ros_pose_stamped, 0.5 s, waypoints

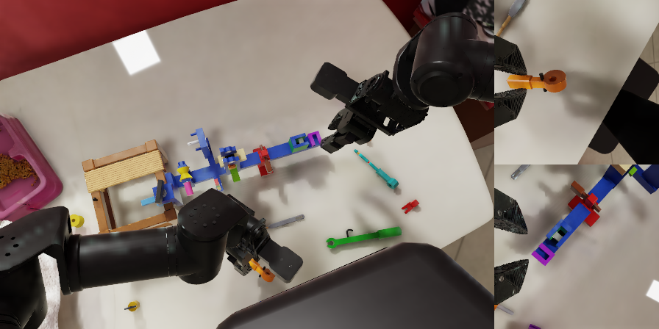R 356 -232 158, 16 18 -97, 67 -74 -2, 33. L 150 24 66, -33 -1 -94, -51 84 17, 18. Camera 168 29 942, 23 -8 -97, -33 -94 0
right_pose: {position: {x: 0.3563, y: -0.2322, z: 0.1575}, orientation: {x: -0.927, y: -0.354, z: -0.110, w: 0.055}}
right_gripper: {position: 0.0332}
left_pose: {position: {x: 0.1498, y: 0.0238, z: 0.0664}, orientation: {x: 0.276, y: -0.947, z: -0.042, w: 0.161}}
left_gripper: {position: 0.0179}

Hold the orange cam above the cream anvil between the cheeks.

right_pose: {position: {x: 0.3428, y: -0.2996, z: 0.1277}, orientation: {x: -0.963, y: -0.238, z: -0.115, w: 0.041}}
right_gripper: {position: 0.0329}
left_pose: {position: {x: 0.1399, y: 0.0226, z: 0.0608}, orientation: {x: 0.372, y: -0.905, z: -0.095, w: 0.182}}
left_gripper: {position: 0.0000}
